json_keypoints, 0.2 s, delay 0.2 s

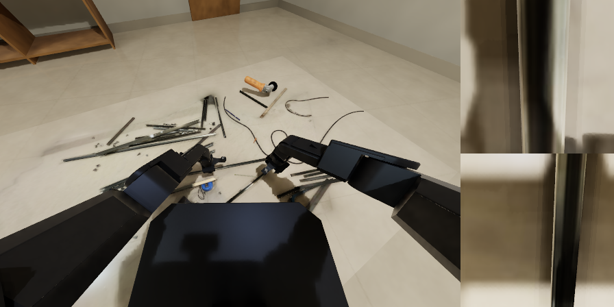R 501 -216 95, -3 0 -100, 79 61 -2, 44. L 537 141 18, 2 -4 -100, -98 -19 -2, 45. Base. Camera 220 26 751, 50 -1 -87, -1 -100 1
{"right": {"points": [505.3, -216.2, 215.3, 476.2, -235.3, 96.2, 526.8, -196.6, 94.6]}, "left": {"points": [534.5, 145.8, 138.3, 505.4, 134.4, 18.0, 569.4, 146.6, 19.0]}, "base": [0.0, 0.0, 0.000]}

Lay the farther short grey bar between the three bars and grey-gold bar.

{"right": {"points": [519.9, -225.8, 229.0, 494.3, -245.4, 109.0, 545.8, -207.5, 108.9]}, "left": {"points": [534.2, 146.6, 137.3, 504.5, 135.4, 17.0, 569.3, 147.8, 17.9]}}
